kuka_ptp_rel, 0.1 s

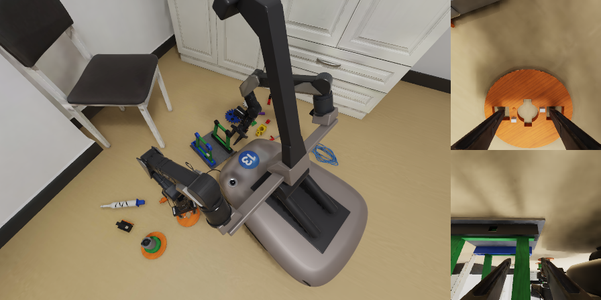R joints 18 167 -71 -53 39 114, 266 -81 89, 5 78 -63, -100 5 -1, 44. L joints 9 173 -56 -49 1 32, 136 392 17, -15 7 -99, -42 -91 0, 66. Camera -182 429 1061, 38 -38 -85, -71 -71 0

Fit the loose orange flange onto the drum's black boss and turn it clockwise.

R: PTP_REL {A1 -0.91, A2 -0.44, A3 0.34, A4 0.42, A5 -0.21, A6 -3.97}
L: PTP_REL {A1 0.03, A2 0.10, A3 -0.15, A4 0.05, A5 -0.01, A6 0.02}
L: GRIP(65.9)
